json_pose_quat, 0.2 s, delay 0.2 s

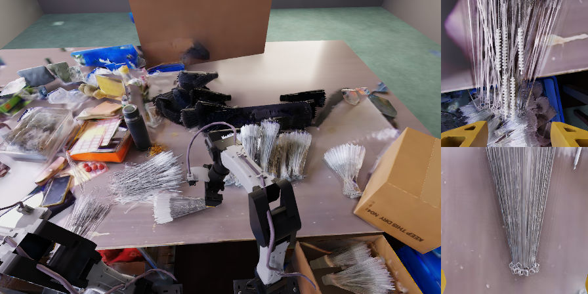R 308 -9 132, -4 37 -93, 100 5 -3, 92. L 149 490 146, 36 -7 -93, -15 -99 2, 40. Camera -119 -34 854, 66 -4 -75, -6 -100 0
{"right": {"position": [0.308, -0.009, 0.132], "rotation": [0.146, -0.680, -0.708, -0.121], "gripper": 0.092}, "left": {"position": [0.149, 0.490, 0.146], "rotation": [0.023, 0.979, -0.074, 0.186], "gripper": 0.040}}

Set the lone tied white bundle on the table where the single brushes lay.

{"right": {"position": [0.312, -0.029, 0.152], "rotation": [0.137, -0.674, -0.714, -0.131]}, "left": {"rotation": [0.023, 0.979, -0.073, 0.186]}}
